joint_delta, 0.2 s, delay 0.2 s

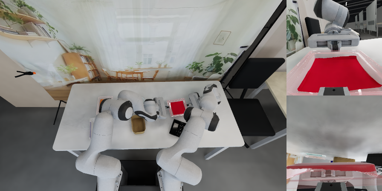R joints -28 69 -13 -61 55 64 69, 556 -428 73, -19 95 -26, -97 -22 -12, 0. L joints -11 51 -26 -102 -114 137 -144, 530 -243 74, 19 -95 -25, -98 -16 -14, 0. Camera -148 -40 1255, 57 2 -82, 2 -100 -1

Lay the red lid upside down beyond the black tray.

R519515494505505533537500 L482545493557518542435500
